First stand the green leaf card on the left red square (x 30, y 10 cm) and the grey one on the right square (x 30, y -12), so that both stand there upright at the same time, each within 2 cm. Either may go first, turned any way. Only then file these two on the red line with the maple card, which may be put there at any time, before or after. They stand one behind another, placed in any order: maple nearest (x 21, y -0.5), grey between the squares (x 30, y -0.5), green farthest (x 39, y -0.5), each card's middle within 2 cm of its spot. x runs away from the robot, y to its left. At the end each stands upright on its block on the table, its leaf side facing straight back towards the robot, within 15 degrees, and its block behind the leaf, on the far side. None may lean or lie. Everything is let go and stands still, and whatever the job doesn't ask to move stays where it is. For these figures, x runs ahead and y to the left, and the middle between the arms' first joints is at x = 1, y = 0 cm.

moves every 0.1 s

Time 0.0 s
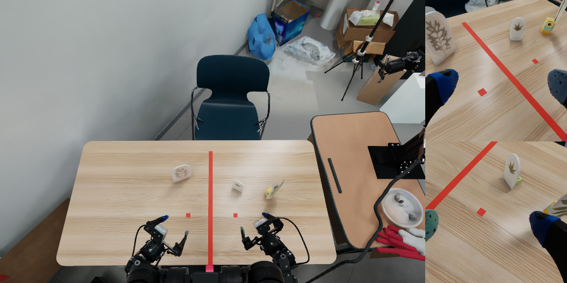C562 R542774314459551576586493551093e565732223 L470764307554533577583496444092e435732216

R494504511495499499476 L498503512498500501467
R489508522490498497476 L496506525497501503467
R485506532490497496487 L495507534497501505480
R485507534490497496500 L494508537497501505500e486516538
R485508533490497496500 L494507536497501504500e486512538
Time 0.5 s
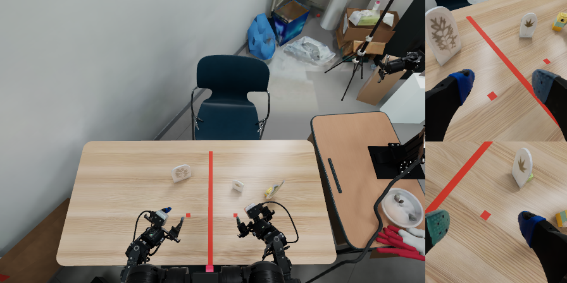C562 R535778324459566563583498555069e565740237 L468768319553541575583495444060e432738228

R486509533489498495500 L493508536497501505500
R486509534488499495500 L493508537497500505500
R485508533489498497500 L493507536497500505500
R489509534489500497500 L493507537496501505500
R494511534488503496500 L493508537496501505500e497502542
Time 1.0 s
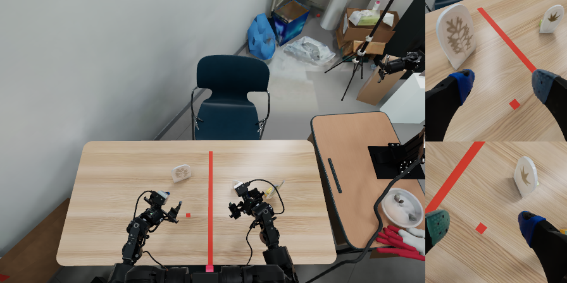C562 R529784339465581547582503557069e559746261 L465773336550550571583496444060e430743246

R494510533488504496500 L493507537496500504500e498500540
R500509529490507497500 L493509536496500505500
R506509526491509498500 L492508537496500505500
R509510522491509498500 L494507534496501504500
R506506514494506498500 L495504523498500503500
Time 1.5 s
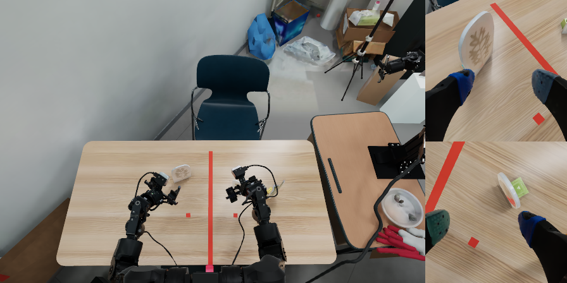C562 R529788351473589538589507546069e552743278 L461777352547558566583497444060e431743264

R505504510496505499500 L495504518498500503500
R506505508496505499500 L497504517498500503500e498491521
R507504509496506499500 L497502518498500502500e497490521
R505503508497505500500 L495502515
R504503506498504500500 L493502512499499502500
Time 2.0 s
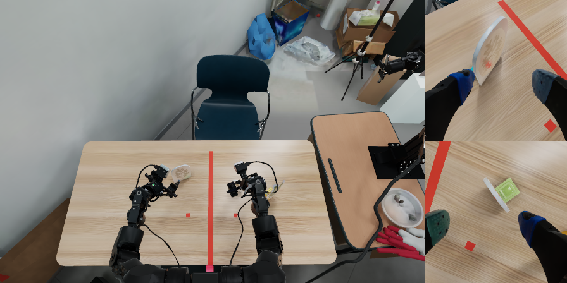C562 R532791355477591534592509538069e550741283 L460780359545562564583497444060e432740272

R503502505498503500500 L496501510
R503501505499503500500 L500501509499501502500
R503501505499503500500 L498501509
R503502504498503500500 L498500509e497491511
R502501504 L498500508500500501500e496491510
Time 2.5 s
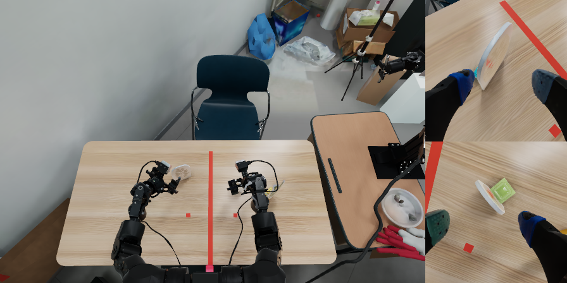C562 R533792357479592533594509534069e549740286 L461781362546564562582496442060e433738277

R502500503 L496500505
L494499503
L496498502
L496498502
L496498501
L496498501
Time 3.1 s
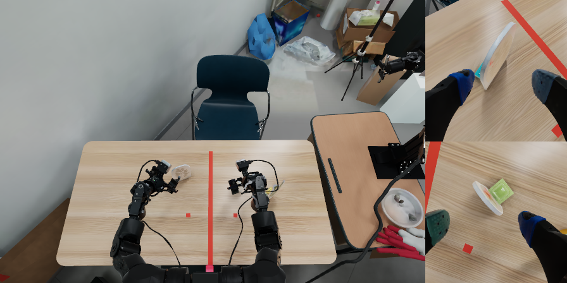C562 R534792357479592533594509533069e549739286 L459781363545564562582497443060e433737278

L498499501
hold
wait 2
L503506506
L507512512
L510518514
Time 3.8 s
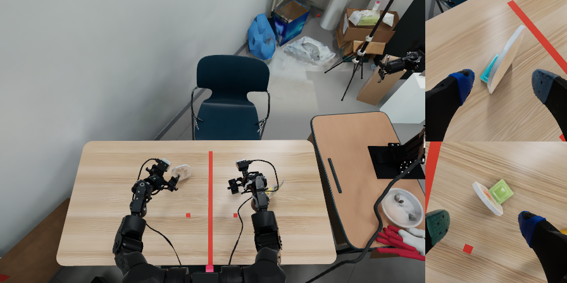C562 R534792357479592533594510533069e549739286 L460783367544564563583499444060e435736281

L511518512
L505513507
L504510505498500501500
L504510506
L506506504
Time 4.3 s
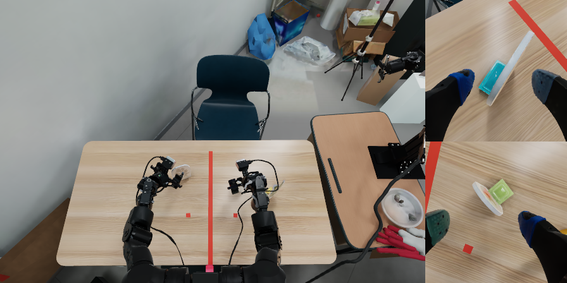C562 R534792357479592533594510533069e549739286 L462788371544564563583499444060e441733289

L502504500499500500460
L500502499499500500460
L501502499499500500460
L502501499500501500473
L502501499500501500487
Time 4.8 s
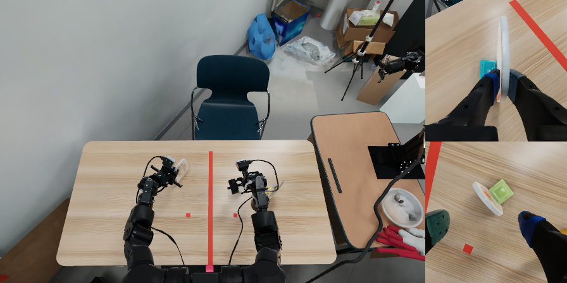C562 R534792357479592533594510533069e549739286 L462789371544564563583499444005e442733289

L501502498499500500495
L501501499499500500495
L501501500500500500495
L501497499
L501493500
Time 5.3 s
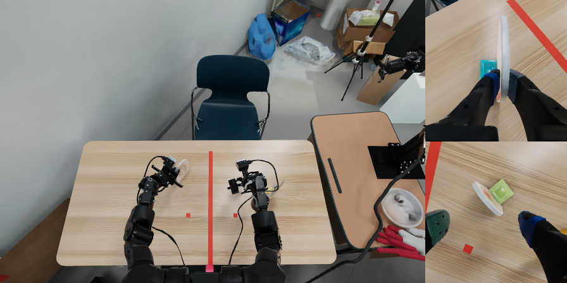C562 R534792357479592533594510533069e549739286 L464788371544565562582498443005e442733289

L501487500
L496484501e485497495
L497489501e488496498
L497497499
L499498501
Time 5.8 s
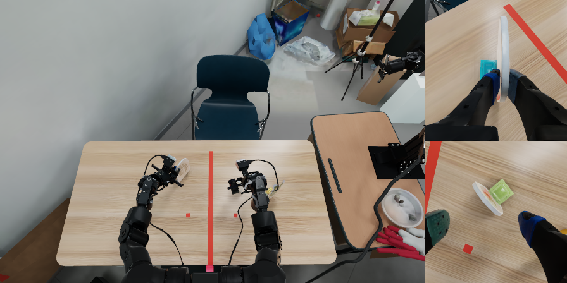C562 R534792357479592533594510533069e549739286 L464785370545565562582498443005e438733288

L498497502
L497498502
L497498502
L497498501
L498500500
hold
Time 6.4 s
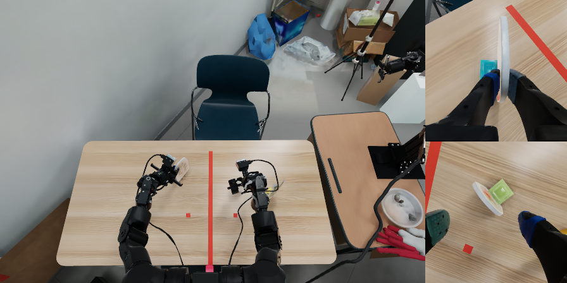C562 R534792357479592533594510533069e549739286 L463784371544565562582498443005e438733287

hold
hold
L511500490500504500495
L521500481500507500495
L528501474500509499495
L529501473500509500495
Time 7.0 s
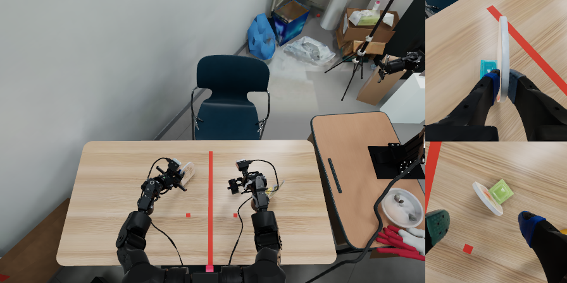C562 R534792357479592533594510533069e549739286 L471784365549564558577498436005e436735283

L529501473500509500495
L519500483500506499495
L518501482500506500495
L522501478500507501495
L529501472499509500495
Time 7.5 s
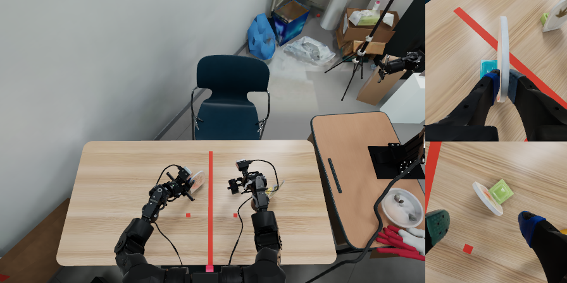C562 R534792357479592533594510533069e549739286 L483783355556564552569498428005e435738279

L519501482499506500495e496500496
L518500483500506500495e496500497
L521500479501507501495
L530498475501509499495
L520501481500507499495
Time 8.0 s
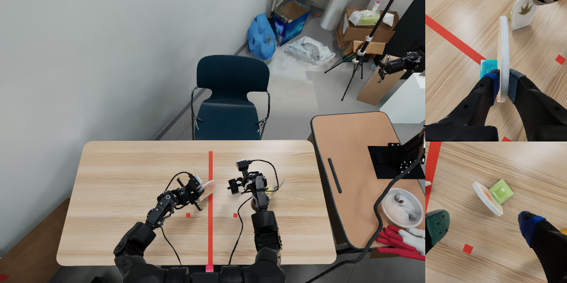C562 R534792357479592533594510533069e549739286 L494784345562564545560498420005e435739276

L519501482500506500495
L525499479500507500495
L533499473499508499495
L523499482500505499495
L522499483500505500495
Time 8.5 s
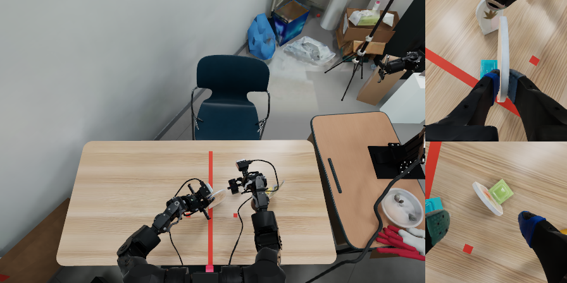C562 R534792357479592533594510533069e549739286 L504784337566565539553498415005e437741275

L526499481500506500495
L534497475500507499495
L522499483500505499495
L522500484500504499495
L527501482500504500495
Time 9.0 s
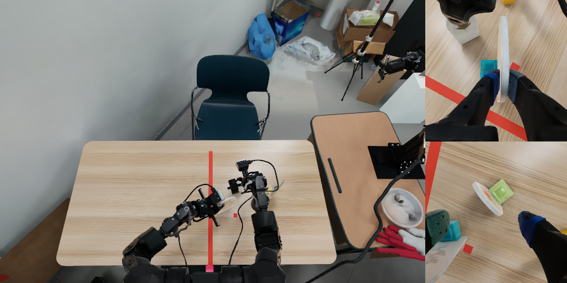C562 R534792357479592533594510533069e549739286 L516783330568564534546499411005e441743275

L534499477499506499495
L529505479499505499495
L522511485500504500495
L512515490
L504514496
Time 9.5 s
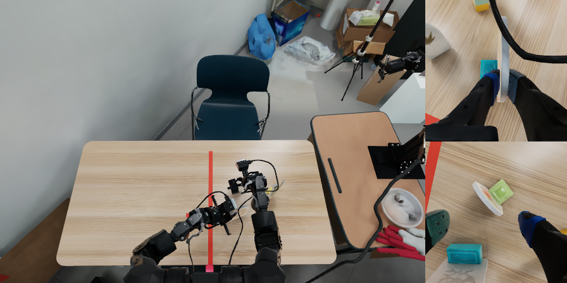C562 R534792357479592533594510533069e549739286 L527787323571564529540498408005e447745275

L500512499
L501509498
L502504498500500500540
L501502498500500500540
L501501498500500500531
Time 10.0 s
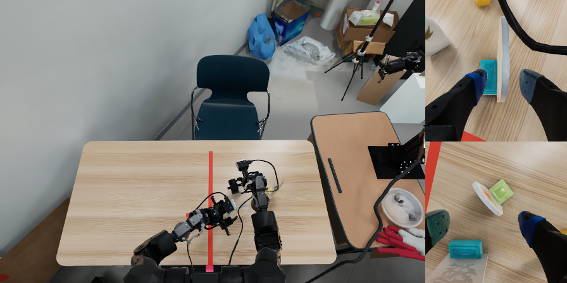C562 R534792357479592533594510533069e549739286 L526789323570565530540498409039e448746275

L501501498500501500511
L501501498
hold
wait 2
L493492496
L485483493
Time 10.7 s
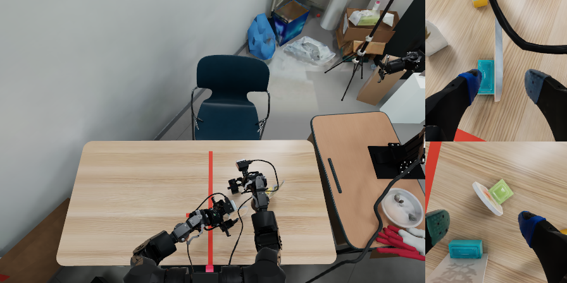C562 R534792357479592533594510533069e549739286 L526788321571565529539498408045e446746274

L474479493
L469478494
L471482495500499501500
L470486496e477494487
L466490498500500501500e476492486
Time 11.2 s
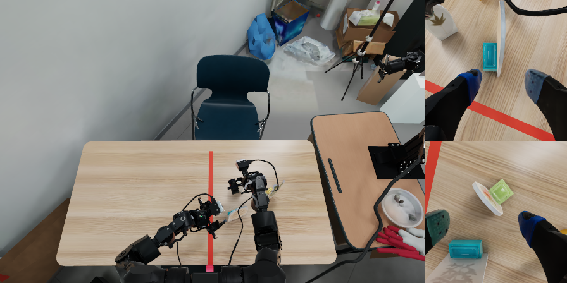C562 R534792357479592533594510533069e549739286 L512780318570565529540498408045e434742269

L464494500
L465494500500499502500
L463493499500500502500
L464493499500500502500
L465493500501499502500
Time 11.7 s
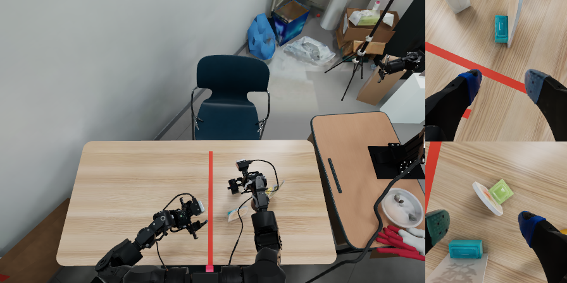C562 R534792357479592533594510533069e549739286 L494778317567568528540498409045e422736263

L465493499501500502500
L465494499500500502500
L464494499500499502500
L463493499500499502500
L465494499500500503500
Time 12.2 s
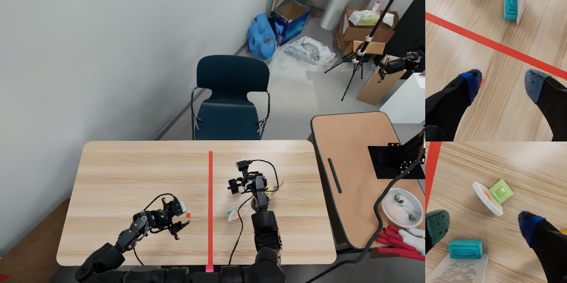C562 R534792357479592533594510533069e549739286 L476775316565570529541499409045e413726258

L465494499
L464494499500500502500
L464496500499499503500
L478497501e492480499
L482498500500499502500e494482500
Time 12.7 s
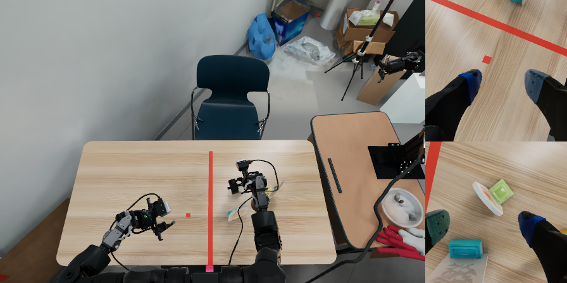C562 R534792357479592533594510533069e549739286 L463773314564572527540499408045e408716255

L482497500
L481496502
L484497502
L486498502
L488498502500499502500
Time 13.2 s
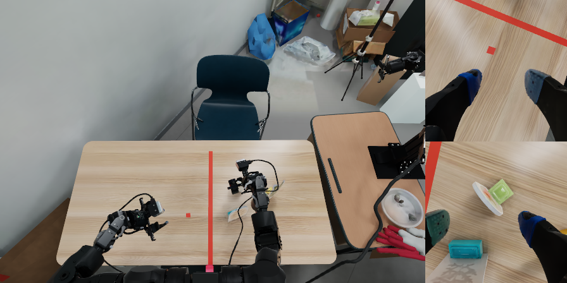C562 R534792357479592533594510533069e549739286 L456772314563572528541500409045e406711254

L489498501
L490497501
L490498501
L492498501
L494499500e498492501
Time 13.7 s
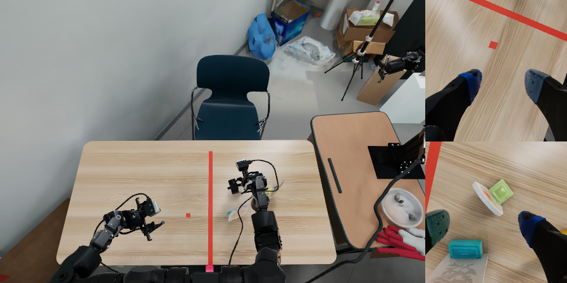C562 R534792357479592533594510533069e549739286 L453771314563573528541500409045e406710253

L496499501e499493502
L497499502
L497498503
L497498502
L497499502
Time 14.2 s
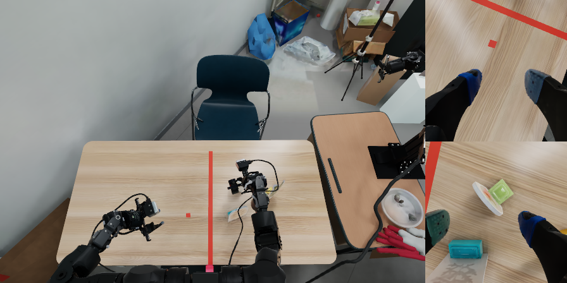C562 R534792357479592533594510533069e549739286 L453771313562573527540500409045e406708254

L499499502
hold
hold
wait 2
R499508502499500499500
R498517503
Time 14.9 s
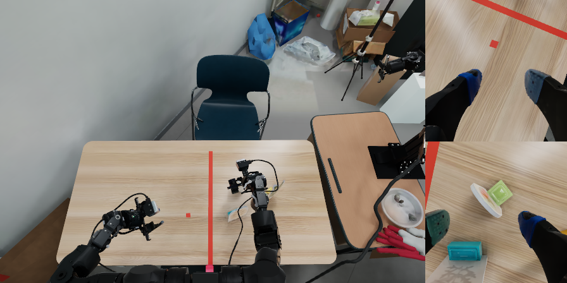C562 R533793358480592533594509532069e548739287 L452771314562573528541500409045e406708254

R498521503498500499500
R498521502
R499513502
R499510501498499499500
R500510503
